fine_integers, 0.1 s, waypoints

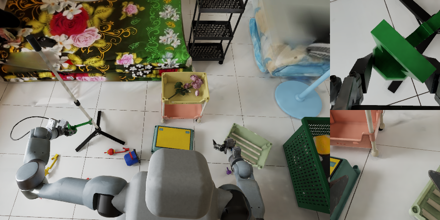R 429 -329 241, 79 21 -57, 26 -97 0, 101. L 432 669 215, 47 -14 -87, -29 -96 0, 54. Camera -48 40 1535, 45 1 -89, 6 -100 2
42881,-32936,24142,-26587,-3470,-13916,10140,43232,66946,21470,29388,-4337,7716,5399

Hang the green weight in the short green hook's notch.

42881,-32936,24142,-26587,-3470,-13916,10140,44028,65780,21746,29418,-4299,7825,1295
